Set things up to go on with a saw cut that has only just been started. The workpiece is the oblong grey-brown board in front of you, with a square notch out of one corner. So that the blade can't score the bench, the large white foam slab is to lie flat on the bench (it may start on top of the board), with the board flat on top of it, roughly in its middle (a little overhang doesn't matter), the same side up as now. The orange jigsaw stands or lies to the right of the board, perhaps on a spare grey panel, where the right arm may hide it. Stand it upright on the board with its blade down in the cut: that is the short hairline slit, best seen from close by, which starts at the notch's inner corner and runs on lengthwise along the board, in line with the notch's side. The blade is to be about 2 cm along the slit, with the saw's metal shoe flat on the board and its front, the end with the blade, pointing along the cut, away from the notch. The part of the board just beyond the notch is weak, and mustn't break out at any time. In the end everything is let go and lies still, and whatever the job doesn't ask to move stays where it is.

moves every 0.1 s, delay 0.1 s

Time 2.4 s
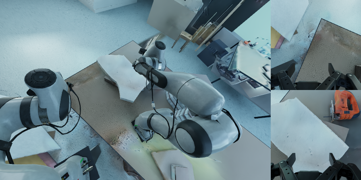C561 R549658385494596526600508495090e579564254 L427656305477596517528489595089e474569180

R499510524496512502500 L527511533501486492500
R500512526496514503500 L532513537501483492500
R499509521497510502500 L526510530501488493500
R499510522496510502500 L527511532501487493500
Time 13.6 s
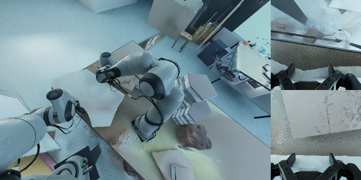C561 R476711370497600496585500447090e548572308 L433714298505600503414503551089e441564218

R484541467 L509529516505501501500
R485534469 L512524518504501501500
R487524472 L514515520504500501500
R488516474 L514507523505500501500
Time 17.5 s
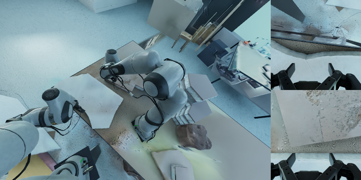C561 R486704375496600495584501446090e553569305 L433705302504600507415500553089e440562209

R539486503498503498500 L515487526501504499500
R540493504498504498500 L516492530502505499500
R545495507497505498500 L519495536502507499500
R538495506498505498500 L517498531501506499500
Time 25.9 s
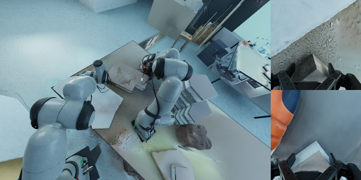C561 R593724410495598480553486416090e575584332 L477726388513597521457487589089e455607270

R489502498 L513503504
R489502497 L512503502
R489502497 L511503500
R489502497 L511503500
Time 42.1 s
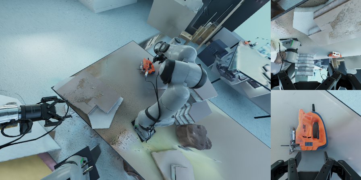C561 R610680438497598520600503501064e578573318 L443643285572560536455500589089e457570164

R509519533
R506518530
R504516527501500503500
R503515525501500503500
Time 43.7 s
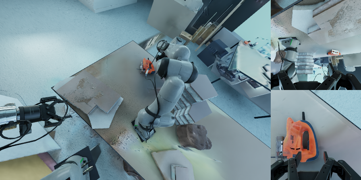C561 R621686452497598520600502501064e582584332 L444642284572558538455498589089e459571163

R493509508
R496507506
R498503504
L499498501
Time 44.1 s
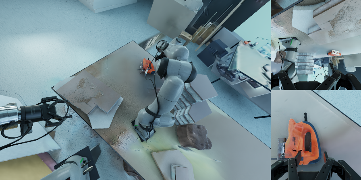C561 R619688453494598521600505501064e582585333 L444643284572558537455499589089e459570163

R500498500 L499498501
R500497499 L499498501
R500498498
R500499497
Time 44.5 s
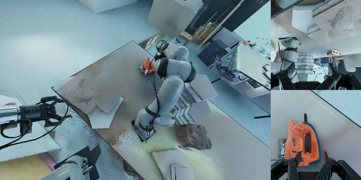C561 R619688454494598521600505501064e583586334 L444643285572558537455499589089e459570164

R499499497
R499499497
R499499497
R499499497
R499499497
R499502497499500499500e501499499
R500511495498500499500e506502501
R502524494496500498500e513506503
R505537492494500497500e521511506
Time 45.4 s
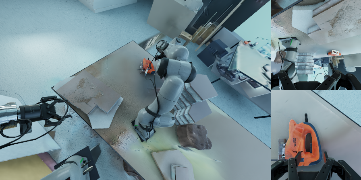C561 R618689454494598521600506502064e584586334 L444643285572558537455499589089e458570164

R507545494494501496500e529515508
R506548499496501497500e535519509
R505544506499502497500e540521507
R503535512502502498500e542521504
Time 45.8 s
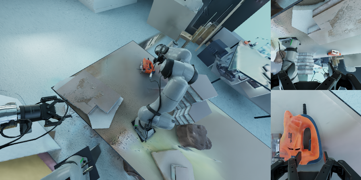C561 R618700451495599514600505504064e591589335 L444643285572558537455499589089e458570164

R502523517505503500500e541520501
R502511520507503501500e537517498
R503503520507503500500e531514497
R504500518506503500500e523512498
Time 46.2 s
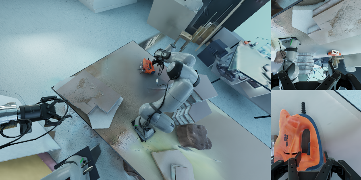C561 R618706453494598517600505504064e602593334 L444643285572558537455499589089e458570164

R503501514505503500500e514509501
R503504512503503499500
R503506510502503498500
R502506509502503498500
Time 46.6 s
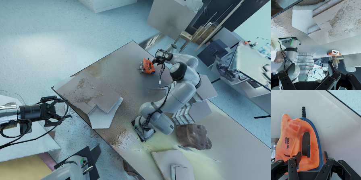C561 R618704455493598520600506504064e606594333 L444643285572558537455499589089e458570164

R502506509502503498500
R503507508502503498500
R502507507
R501505505
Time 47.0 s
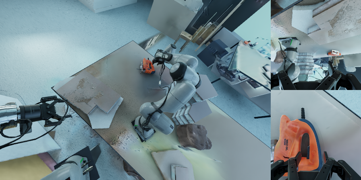C561 R619705456495597522600505503064e607594333 L444643285572558537455499589089e458570164

R501502504
R501499503
R501497502
R500498500
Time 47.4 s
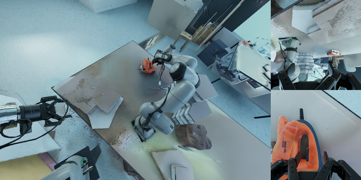C561 R619706457495597522600505502064e607595334 L444643285572558537455499589089e458570164

R500499499
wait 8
R500509500
R499517503
R499526505
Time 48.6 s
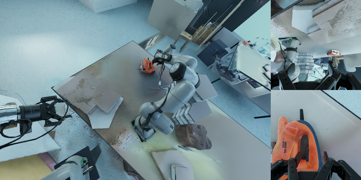C561 R619706457495597522600505502064e607596334 L444643285572558537455499589089e458570164

R499531508
R500531512
R501529514
R502527514
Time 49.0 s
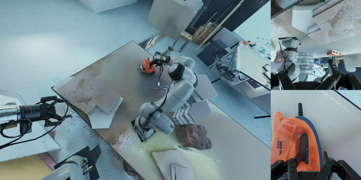C561 R618715457495598520600505502064e608600337 L444643285572558537455499589089e458570164

R502523514
R503517512
R503513512
R503511511
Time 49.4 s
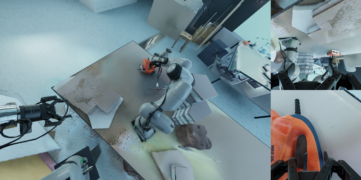C561 R617722459495598520600505502064e608604339 L444643285572558537455499589089e458570164

R503509510
R503509509
R503509509
R503510509
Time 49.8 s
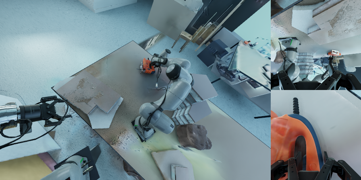C561 R617724460495598520600505502064e608607341 L444643285572558537455499589089e458570164

R502510509
R502508509
R502505508
R503503508
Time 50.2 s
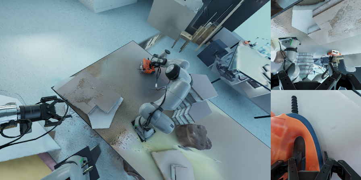C561 R617726460495598520600505502064e608608341 L444643285572558537455499589089e458570164

R503502507
R503502506
R503502506
R502502505
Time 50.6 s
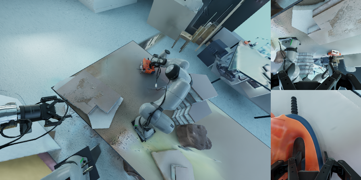C561 R617727461495598521600505502064e608609342 L444643285572558537455499589089e458570164

R502501504
R501501502
hold
hold
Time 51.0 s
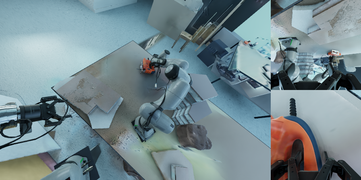C561 R618727462495597522600504502064e608609342 L444643285572558537455499589089e458570164

hold
hold
R500499499500500500460
R500499499500500500460
R500499499500500500460
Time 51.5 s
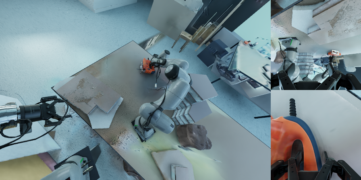C561 R618727462495597522600504502056e608610342 L444643285572558537455499589089e458570164

R501499499500500500460
R501500499500500500460
R501500499500500500460
hold
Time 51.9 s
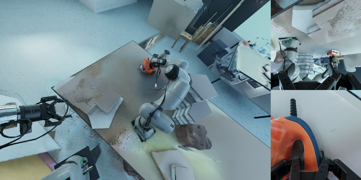C561 R618727462495597522600504502049e608609342 L444643285572558537455499589089e458570164

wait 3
R499492499500500495490
R497484499500500490490
R495473498500500482490
R493463498501501477490
R490456497502501474490
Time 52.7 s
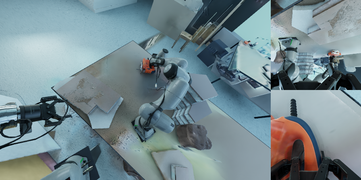C561 R618725462505598522600494503049e604607343 L444643285572558537455499589089e458570164

R486449497502501473490
R481443497502500473490
R478440496502500473490
R474435495502500474490
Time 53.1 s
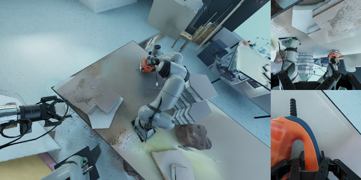C561 R616715463532592522594467503049e590600343 L444643285572558537455499589089e458570164

R471431494502501474490
R470426493502501474490
R471420492502501474490
R481432493503501482490
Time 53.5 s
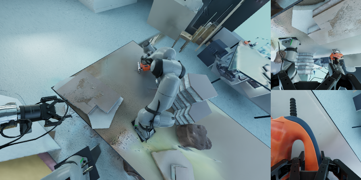C561 R607703462556580522582443503049e577595342 L443643285572558537455499589089e458570164

R483429490503501482490
R485425486502502480490
R483419476501503476490
R487428480501502481490
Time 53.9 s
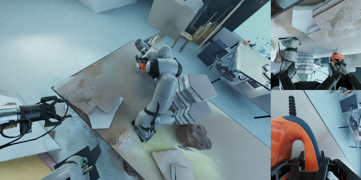C561 R600692460569569521571429501048e568592340 L443643285572558537455499589089e458570164

R483425475501503481490
R483422467500504481490
R491431471500503484490
R488426465500504482490
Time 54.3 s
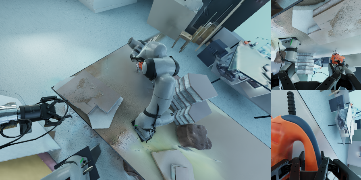C561 R592681454580557518558419500048e561589337 L443643285572558537455499589089e458570164

R484421459500505481490
R490427466500504483490
R484422461500504482490
R491432472501502487490
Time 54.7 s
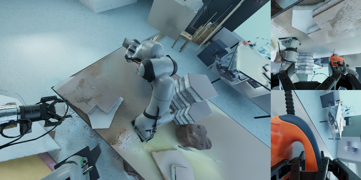C561 R587672444588546512547412498047e556587333 L443643285572558537455499589089e458570164

R488426464500503484490
R494434472500502487490
R488427462499504483490
R492435471500503486490
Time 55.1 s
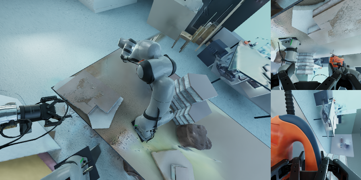C561 R582665437592538509538407497047e553585330 L443643285572559537455499589089e458570164

R488434467500503485490
R485435465499503485490
R482433460499504483490
R486438465499503486490
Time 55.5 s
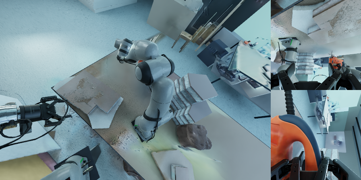C561 R577658429596528504528404497047e549584328 L443643285572559537455499589089e458570164

R484439464499505489490
R483440461500507492490
R481439456500510494490
R485444461499509496490
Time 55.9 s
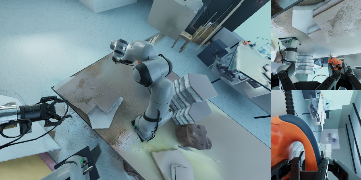C561 R571652421598520500520402495047e546584326 L443643285572559537455499589089e458570164

R481447459499510497490
R478449457499512498490
R475449453499513498490
R479452461498511498490
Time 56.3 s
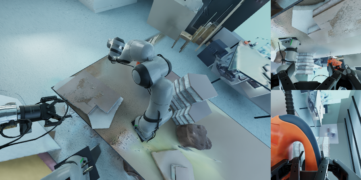C561 R565648411598519492519402493047e545583324 L443643285572559537455499589089e458570164

R476454460498511498490
R475456457498512498490
R472457452498514498490
R477459460498511498490
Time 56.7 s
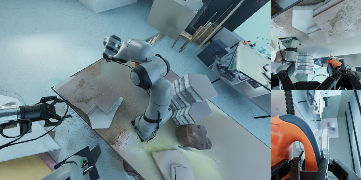C561 R559644402597520483519402491047e543583322 L443643285572559537455499589089e458570164

R475461460498511498490
R473462459498512498490
R471462453497514498490
R475462461497511498490
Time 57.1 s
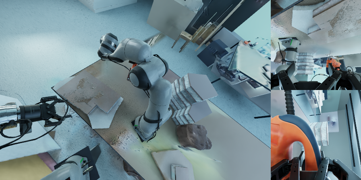C561 R552642392595521475518402488047e541583321 L444643285572559537455499589089e458570164

R474462460497511499490
R472462457497512499490
R470461451497514499490
R475462458496512499490
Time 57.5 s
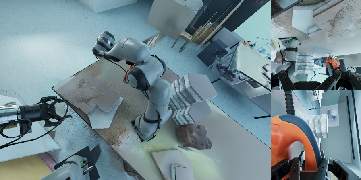C561 R545641383592521466518403486047e539584321 L444643285572559537455499589089e458570164

R474462458496511499490
R473462456496512499490
R471461450496513499490
R476462458495511498490
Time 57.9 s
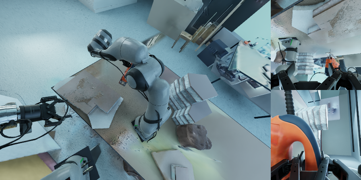C561 R537640374588523458517403484047e537585321 L444643285572559537455499589089e458570164

R476461456495511498490
R475461454495512499490
R473461448495513499490
R479461457495511499490
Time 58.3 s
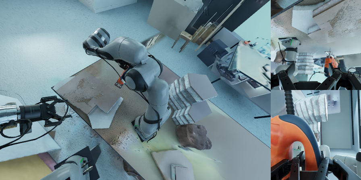C561 R530639364583523450516403481047e535585320 L444643285572559537455499589089e458570164

R479460455494512499490
R479459452493514499490
R480458451493515499490
R480456449491518499490
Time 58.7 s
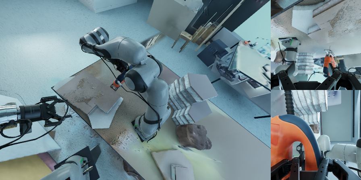C561 R522639354577524440514403480047e535585319 L444643285572559537455499589089e458570164

R480455447490521500490
R487455457490517500490
R489455456489518501490
R490454451489519501490
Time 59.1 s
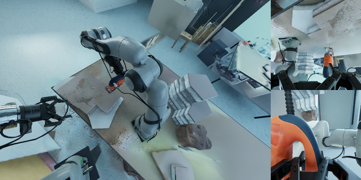C561 R515638344563522426511403480047e535585319 L444643285572559537455499589089e458570164

R494455454489515501490
R494455450489516502490
R492457445489518502490
R494459451490515503490
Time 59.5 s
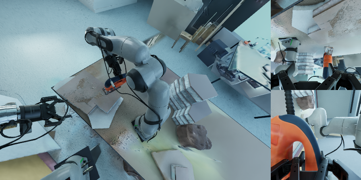C561 R510637336549519415506402482047e538583318 L444643285572559537455499589089e458570164

R494458447489517504490
R493458443489519504490
R495458450490516504490
R494457447489517505490
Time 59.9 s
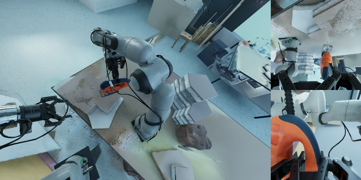C561 R505637326532516407503401484047e542578314 L444643285572559537455499589089e459570164

R492456443489519505490
R493457451490516506490
R492456447490518506490
R490455444489520507490
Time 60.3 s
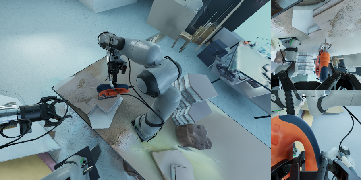C561 R501637317515513402501401487047e549572308 L444643285572559537455499589089e459570164

R492455452490517507490
R491455449490518507490
R489454446490520507490
R490454455490517507490
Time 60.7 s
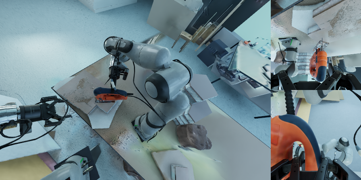C561 R497637306498510400500400490047e556567301 L444643285572559537455499589089e459570164

R490456453490519508490
R488458451490522509490
R486466452490522509490
R489470456491519509490
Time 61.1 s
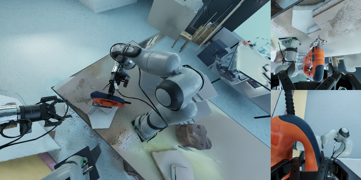C561 R492637296479506402499400494047e564563292 L444643285572559537455499589089e459570164

R492472461492514508490
R494466472493510508490
R493465480493508509490
R492463485494507510490
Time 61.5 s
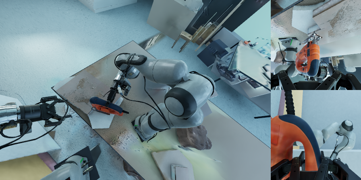C561 R491643287466504406497400497047e570562285 L444643285572559537455499589089e459570164

R492463488494507511490
R492463488494506511490
R493462488494506512490
R493461488494506512490
